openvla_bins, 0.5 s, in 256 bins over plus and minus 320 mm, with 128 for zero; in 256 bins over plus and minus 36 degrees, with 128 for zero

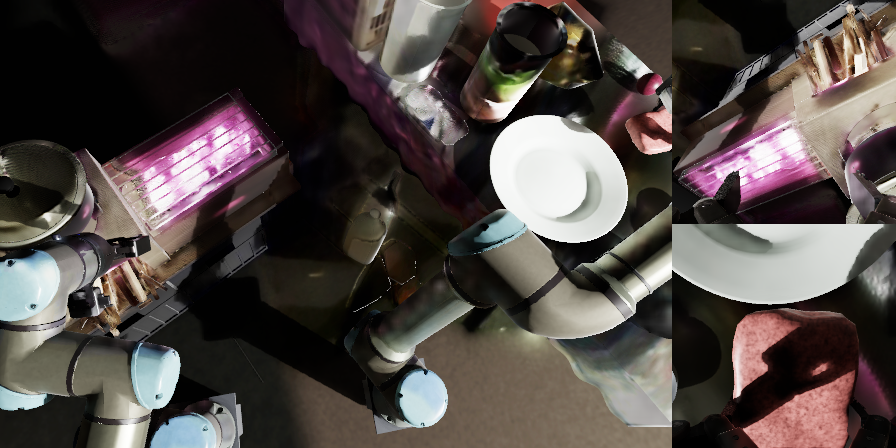R 665 -189 874, 12 29 95, -26 -91 31, 79. L -405 35 797, -13 -12 98, -99 11 -12, 87. Camera 1214, 8 -34 -94

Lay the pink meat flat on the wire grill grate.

128 128 128 128 128 128 175 128 128 128 128 128 128 255
